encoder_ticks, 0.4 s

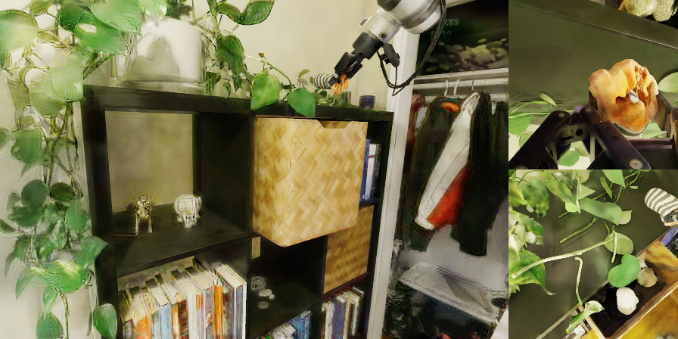R joints 1 -13 -11 -116 22 138 -40, 629 -70 448, 61 19 -77, -30 96 1, 54. Camera 74 699 319, 77 -61 -18, -62 -79 3
2056,1895,1928,733,2302,3614,1595,54

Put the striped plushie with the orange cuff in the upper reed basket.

2052,1887,1934,725,2298,3616,1598,15
